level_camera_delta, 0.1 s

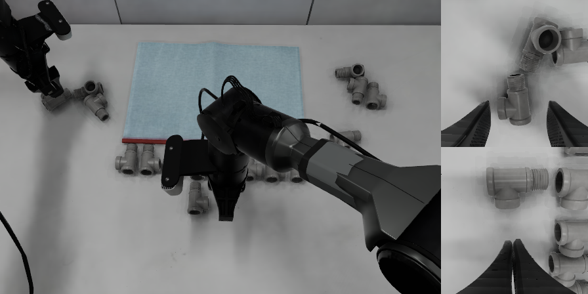R 6 641 253, -4 100 -2, 4 2 100, 0. L -311 632 462, 11 99 12, 59 3 -81, 45. Camera 703, 0 89 46, 100 0 0

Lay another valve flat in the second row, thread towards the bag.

R500484501500500500541 L486502495497490499513
